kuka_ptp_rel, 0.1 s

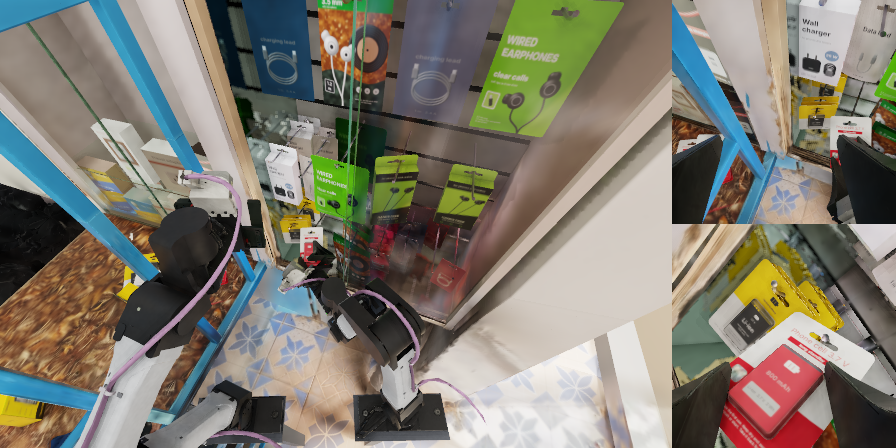R joints 36 107 30 84 3 -45, 388 36 149, 83 54 12, 31 -65 70, 70. L joints -23 58 85 -38 -23 0, 297 147 425, 98 1 -18, 0 -100 -7, 87. Camera -82 -61 866, 62 1 -78, -1 -100 -3

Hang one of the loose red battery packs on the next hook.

R: PTP_REL {A1 0.29, A2 0.72, A3 0.44, A4 0.19, A5 0.98, A6 -0.68}
R: GRIP(29.8)
L: GRIP(87.0)
